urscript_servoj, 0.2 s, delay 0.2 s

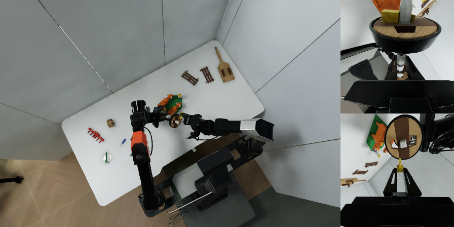R joints 53 99 -68 7 -27 -110, 326 -39 255, 73 29 -62, 24 74 62, 14. L joints -20 137 -116 55 -60 -60, 372 37 174, -23 -85 -47, 65 -49 57, 20. Camera 119 148 1462, 20 -10 -98, -46 -89 0
servoj([0.9206, 1.7355, -1.1875, 0.1261, -0.4684, -1.9255]) # right
rq_move(218) # right
servoj([-0.3499, 2.3827, -2.0230, 0.9647, -1.0504, -1.0467]) # left
rq_move(202) # left

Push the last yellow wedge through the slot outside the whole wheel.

servoj([0.9554, 1.7253, -1.1336, 0.0287, -0.4945, -2.0361]) # right
rq_move(255) # right
rq_move(255) # left
